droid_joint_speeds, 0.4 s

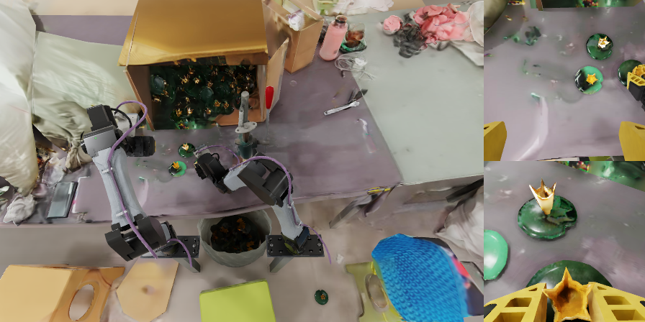R joints 51 118 54 30 16 9, 347 134 42, 71 46 -53, 55 -84 2, 24. L joints 24 72 84 -73 12 21, 269 312 285, 52 0 -85, 1 -100 0, 76. Camera -192 -19 1002, 49 -2 -87, -1 -100 1

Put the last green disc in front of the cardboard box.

[0.00, 0.08, 0.03, 0.05, 0.00, 0.00, 1.00, 0.00, 0.00, 0.00, 0.00, 0.00, 0.00, 0.19]
